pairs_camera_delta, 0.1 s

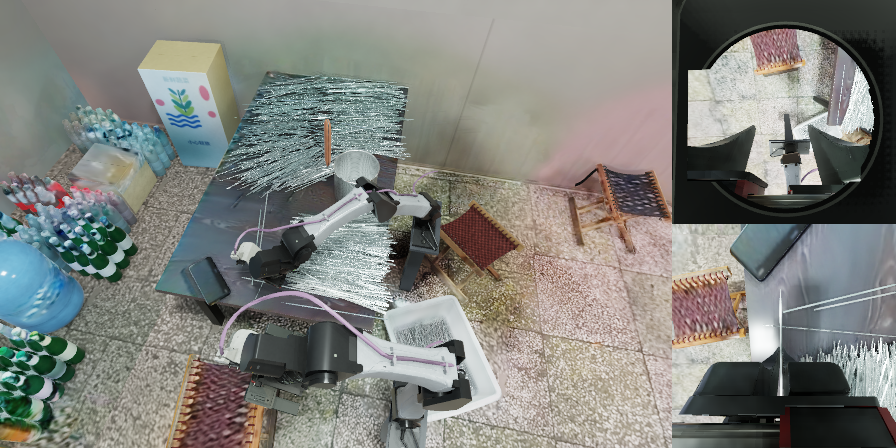R -207 172 1138, -62 32 72, 22 -81 54, 2. L -99 304 748, -47 40 79, 22 -81 54, 87. Camera 1594, 0 -57 -82

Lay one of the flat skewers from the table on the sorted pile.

R: position x=+27 y=-22 z=+13 rotation rx=+0.0 ry=+2.3 rz=-1.7 grip=-2 | L: position x=+0 y=+0 z=+0 rotation rx=+0.0 ry=-0.1 rz=+0.0 grip=+1
